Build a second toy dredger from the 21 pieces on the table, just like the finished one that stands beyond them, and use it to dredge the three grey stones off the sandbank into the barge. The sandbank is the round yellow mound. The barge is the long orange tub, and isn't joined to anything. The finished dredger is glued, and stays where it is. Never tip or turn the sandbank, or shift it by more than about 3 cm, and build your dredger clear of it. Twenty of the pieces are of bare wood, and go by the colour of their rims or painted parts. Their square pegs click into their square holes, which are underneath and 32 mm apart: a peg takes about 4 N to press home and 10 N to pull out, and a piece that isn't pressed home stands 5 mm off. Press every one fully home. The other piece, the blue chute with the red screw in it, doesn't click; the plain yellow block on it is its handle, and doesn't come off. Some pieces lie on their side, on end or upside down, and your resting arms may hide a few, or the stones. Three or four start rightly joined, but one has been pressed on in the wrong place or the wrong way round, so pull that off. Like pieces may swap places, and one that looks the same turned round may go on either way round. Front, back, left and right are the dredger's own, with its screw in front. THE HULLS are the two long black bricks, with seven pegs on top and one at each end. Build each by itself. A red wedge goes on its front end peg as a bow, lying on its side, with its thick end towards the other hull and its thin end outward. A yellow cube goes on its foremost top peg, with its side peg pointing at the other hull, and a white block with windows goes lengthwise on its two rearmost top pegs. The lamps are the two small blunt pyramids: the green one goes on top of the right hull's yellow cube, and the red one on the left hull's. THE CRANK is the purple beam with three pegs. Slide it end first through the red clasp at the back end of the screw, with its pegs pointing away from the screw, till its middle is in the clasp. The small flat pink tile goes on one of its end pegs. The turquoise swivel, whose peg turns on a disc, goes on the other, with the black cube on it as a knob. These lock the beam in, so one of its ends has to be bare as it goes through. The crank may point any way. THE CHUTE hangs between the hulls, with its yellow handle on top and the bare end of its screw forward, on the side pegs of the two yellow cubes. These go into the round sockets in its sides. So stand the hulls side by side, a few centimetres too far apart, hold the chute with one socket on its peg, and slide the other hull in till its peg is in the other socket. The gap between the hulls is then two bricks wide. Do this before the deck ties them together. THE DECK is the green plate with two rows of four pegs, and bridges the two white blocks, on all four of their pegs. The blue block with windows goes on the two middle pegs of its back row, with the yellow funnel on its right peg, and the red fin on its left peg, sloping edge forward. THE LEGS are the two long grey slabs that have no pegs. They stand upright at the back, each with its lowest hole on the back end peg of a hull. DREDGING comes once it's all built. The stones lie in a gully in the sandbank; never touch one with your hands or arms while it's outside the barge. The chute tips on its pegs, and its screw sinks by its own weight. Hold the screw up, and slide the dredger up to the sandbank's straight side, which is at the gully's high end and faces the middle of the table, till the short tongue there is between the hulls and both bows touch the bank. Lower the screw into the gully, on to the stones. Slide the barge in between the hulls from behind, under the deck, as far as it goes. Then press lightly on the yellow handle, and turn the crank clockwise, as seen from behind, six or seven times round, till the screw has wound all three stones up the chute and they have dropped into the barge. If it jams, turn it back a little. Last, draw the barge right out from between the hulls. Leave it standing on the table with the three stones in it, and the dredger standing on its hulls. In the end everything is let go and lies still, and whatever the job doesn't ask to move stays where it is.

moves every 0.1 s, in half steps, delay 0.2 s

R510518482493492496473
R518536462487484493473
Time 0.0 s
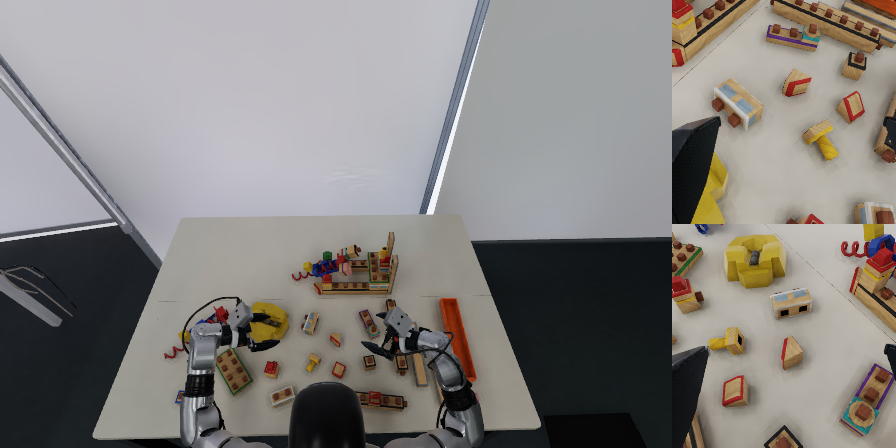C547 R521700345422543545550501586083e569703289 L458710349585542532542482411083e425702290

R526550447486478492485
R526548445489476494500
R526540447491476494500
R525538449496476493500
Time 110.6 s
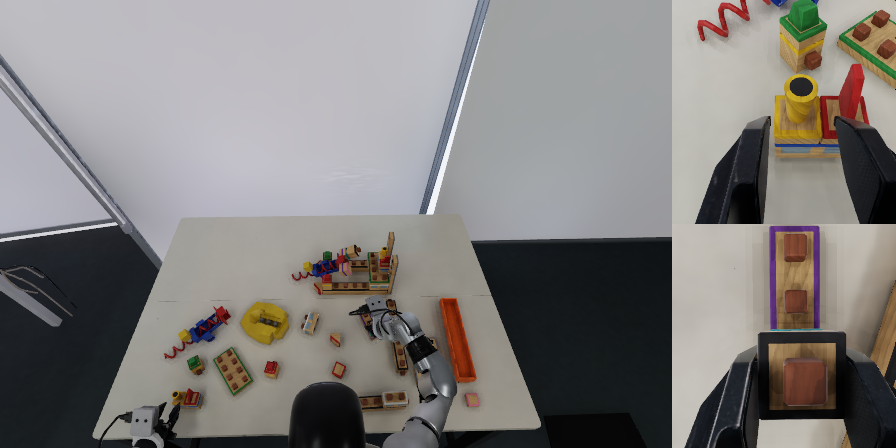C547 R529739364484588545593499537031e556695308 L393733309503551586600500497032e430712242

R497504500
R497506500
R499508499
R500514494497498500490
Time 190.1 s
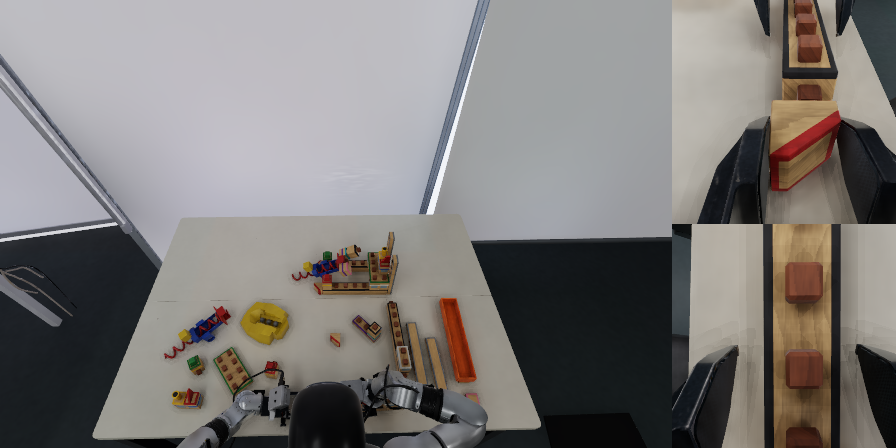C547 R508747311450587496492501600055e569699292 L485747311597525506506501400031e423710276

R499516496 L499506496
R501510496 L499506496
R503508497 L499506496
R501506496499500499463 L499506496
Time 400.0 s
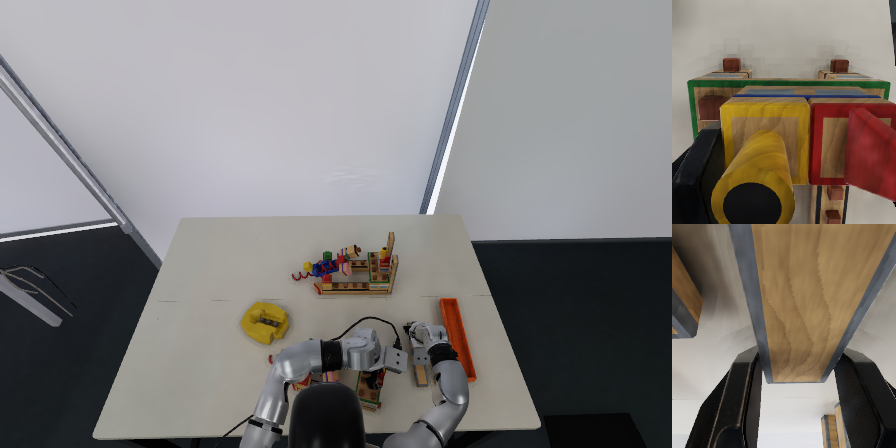C547 R559752364499587549400501497031e561694304 L527726323523597491476497403063e477674312

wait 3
L499498504504500499490
L500496508507500496490
L499502507506500497490
L499510504
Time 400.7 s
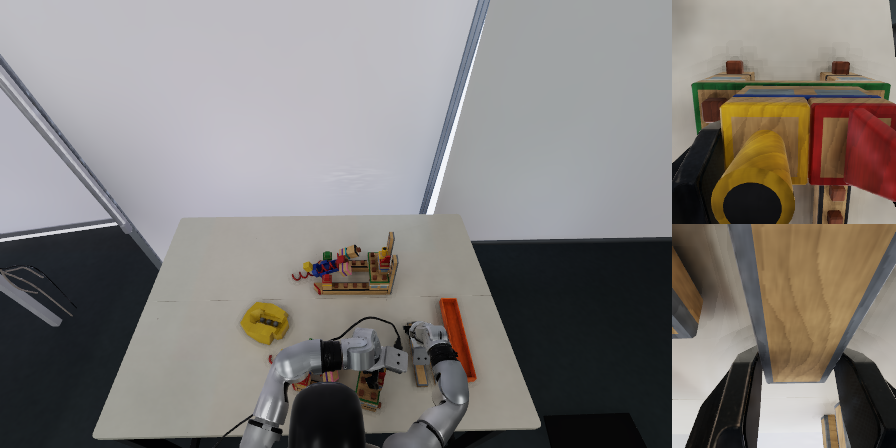C547 R559752364499587549400501497031e561694304 L527725323524597492476499403063e477674312

L496514501
L496512501
L496514499
L494516497497498503490
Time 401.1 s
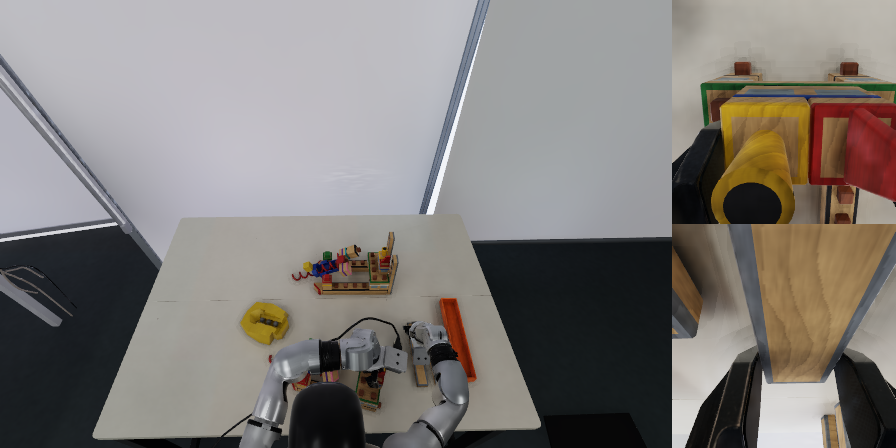C547 R559752364499587549400501497031e561694304 L528726324526596494476501403063e476675312

L490516496
L487514496496498504490
L489512497
L492510503
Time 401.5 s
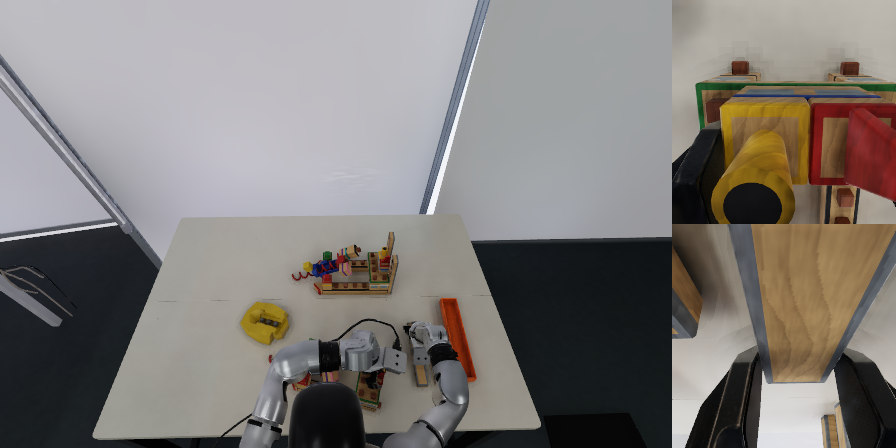C547 R559752364499587549400501497031e561694304 L527727324526596494476501403063e476676312

L494508503
L497508503
L500508500
L501506499
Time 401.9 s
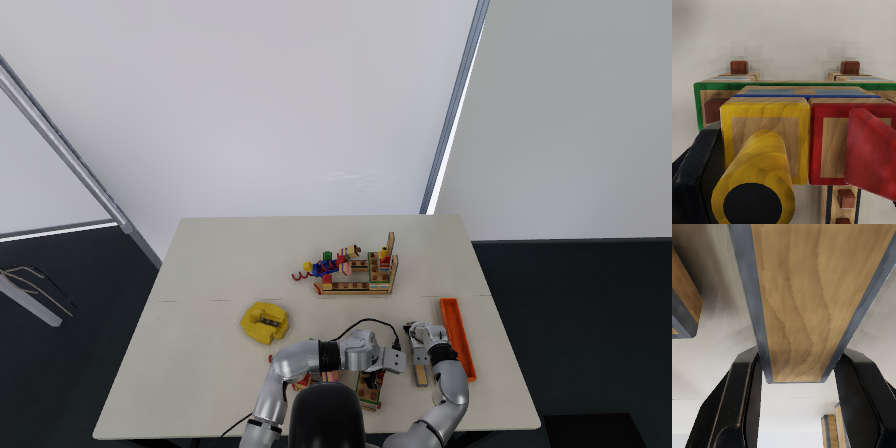C547 R559752364499587549400501497031e561694304 L527728324526596493476500403063e476676312

L501504496
L500504492
L497504489
L493504487
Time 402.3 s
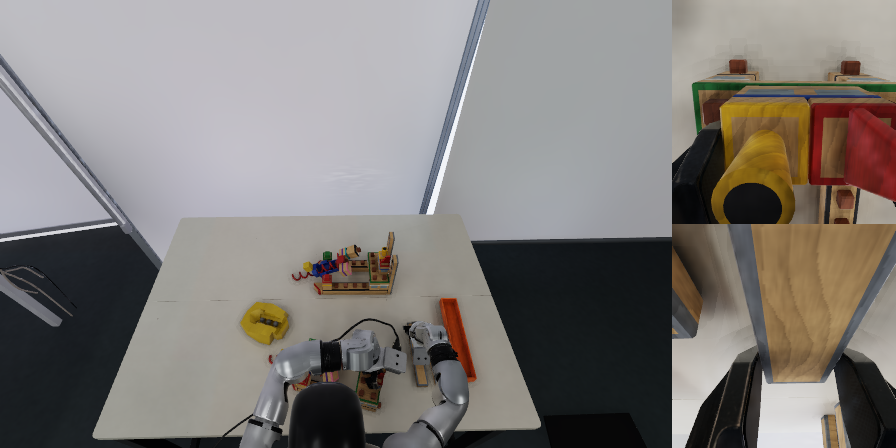C547 R559752364499587549400501497031e561694304 L527728324524597493476499403063e476676312

L490504493
L489504497
L493506499
L497506500
